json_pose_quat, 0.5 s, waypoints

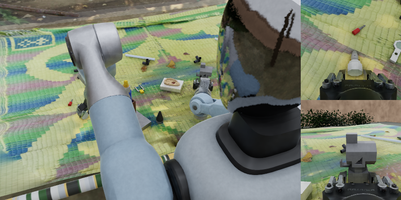R 750 -348 17, 83 -48 -28, -50 -86 -1, 48. L 682 260 25, 41 26 -87, 44 -90 -6, 41. Camera -243 272 883, 71 -24 -66, -32 -95 0
{"right": {"position": [0.750, -0.348, 0.017], "rotation": [0.153, 0.772, -0.211, 0.580], "gripper": 0.048}, "left": {"position": [0.682, 0.260, 0.025], "rotation": [0.083, -0.944, -0.212, -0.237], "gripper": 0.041}}

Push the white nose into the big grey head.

{"right": {"rotation": [0.153, 0.771, -0.212, 0.580], "gripper": 0.000}, "left": {"position": [0.683, 0.259, 0.028], "rotation": [0.080, -0.944, -0.214, -0.238], "gripper": 0.000}}
